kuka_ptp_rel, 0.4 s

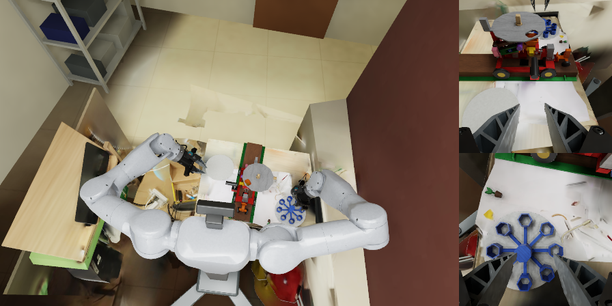R joints 49 -21 -88 -102 30 -3 46, 297 -341 104, -2 28 -96, 100 7 0, 42. L joints 33 -27 -20 -98 -35 14 -64, 369 109 191, -6 -71 -70, -100 9 0, 28. Camera -155 -47 1355, 48 3 -88, 10 -99 2

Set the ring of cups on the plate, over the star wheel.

R: PTP_REL {A1 0.41, A2 0.75, A3 -1.48, A4 0.09, A5 -1.42, A6 -0.80, A7 -0.42}
R: GRIP(41.8)
L: GRIP(28.3)
